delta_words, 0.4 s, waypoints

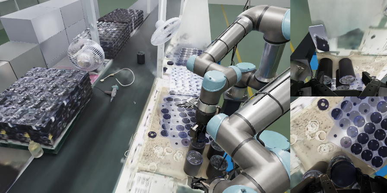R 244 668 565, 0 100 0, 76 0 66, 56. L 219 651 340, 8 81 59, -98 -4 18, 88. Camera 812, 0 61 79, 100 0 0

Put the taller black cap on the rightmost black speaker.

R down 5 near 2 tipaway 0 close 10 L right 0
